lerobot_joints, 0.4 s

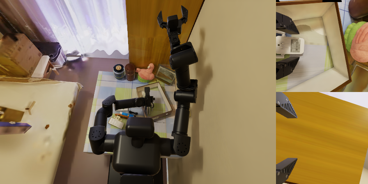R joints -104 -12 25 -73 -27 67 -8, 708 -151 893, 99 10 13, 6 -96 27, 108. L joints -66 10 -93 -80 125 4 70, 505 -95 60, 42 -5 -91, 6 -99 8, 68. Camera -119 11 1429, 45 0 -89, 5 -100 2
{"right_j1.pos": -103.6, "right_j2.pos": -12.3, "right_j3.pos": 25.2, "right_j4.pos": -73.4, "right_j5.pos": -27.2, "right_j6.pos": 66.9, "right_j7.pos": -8.2, "right_grip.pos": 100, "left_j1.pos": -65.7, "left_j2.pos": 10.5, "left_j3.pos": -92.9, "left_j4.pos": -79.9, "left_j5.pos": 125.0, "left_j6.pos": 3.7, "left_j7.pos": 69.6, "left_grip.pos": 63}

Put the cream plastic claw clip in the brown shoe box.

{"right_j1.pos": -103.6, "right_j2.pos": -12.3, "right_j3.pos": 25.2, "right_j4.pos": -73.4, "right_j5.pos": -27.2, "right_j6.pos": 66.9, "right_j7.pos": -8.2, "right_grip.pos": 100, "left_j1.pos": -77.6, "left_j2.pos": 20.8, "left_j3.pos": -89.0, "left_j4.pos": -91.7, "left_j5.pos": 133.7, "left_j6.pos": 25.2, "left_j7.pos": 67.5, "left_grip.pos": 64}
